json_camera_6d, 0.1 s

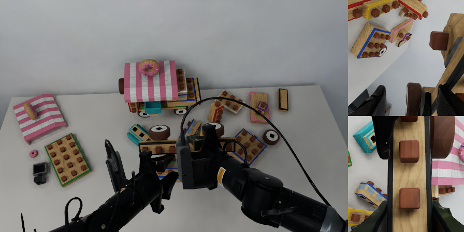R 45 70 612, -43 -27 86, -9 -94 -34, 31. L -7 118 614, 58 -35 73, -17 -93 -32, 42. Camera 800, 0 -54 -84
{"right": {"position": [0.045, 0.070, 0.612], "rotation": [-0.897, 0.221, -0.384, -0.085, -0.936, -0.341], "gripper": 0.031}, "left": {"position": [-0.007, 0.118, 0.614], "rotation": [-0.797, -0.060, 0.601, -0.168, -0.934, -0.316], "gripper": 0.042}}

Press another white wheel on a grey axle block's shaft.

{"right": {"position": [0.047, 0.083, 0.628], "rotation": [-0.898, 0.298, -0.322, -0.186, -0.923, -0.335], "gripper": 0.000}, "left": {"position": [-0.007, 0.127, 0.614], "rotation": [-0.794, -0.058, 0.606, -0.173, -0.933, -0.316], "gripper": 0.042}}
